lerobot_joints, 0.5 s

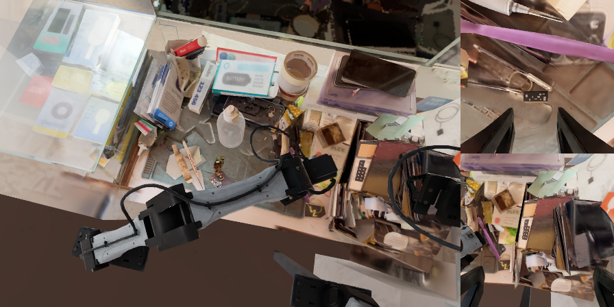R joints -12 76 99 -83 -5 -12, 277 -354 333, 50 -2 -87, 2 -100 3, 98. L joints -59 144 128 -66 -1 -7, 273 -133 40, 9 -11 -99, -78 -63 0, 40. Camera 151 0 776, 24 5 -97, 20 -98 0
{"right_j1.pos": -12.4, "right_j2.pos": 76.1, "right_j3.pos": 98.9, "right_j4.pos": -82.9, "right_j5.pos": -5.1, "right_j6.pos": -12.3, "right_grip.pos": 100, "left_j1.pos": -58.7, "left_j2.pos": 144.0, "left_j3.pos": 127.8, "left_j4.pos": -65.5, "left_j5.pos": -1.2, "left_j6.pos": -7.3, "left_grip.pos": 41}

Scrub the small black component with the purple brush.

{"right_j1.pos": -12.4, "right_j2.pos": 76.1, "right_j3.pos": 98.9, "right_j4.pos": -82.9, "right_j5.pos": -5.1, "right_j6.pos": -12.3, "right_grip.pos": 100, "left_j1.pos": -58.8, "left_j2.pos": 144.4, "left_j3.pos": 123.8, "left_j4.pos": -60.7, "left_j5.pos": -1.4, "left_j6.pos": -8.9, "left_grip.pos": 41}
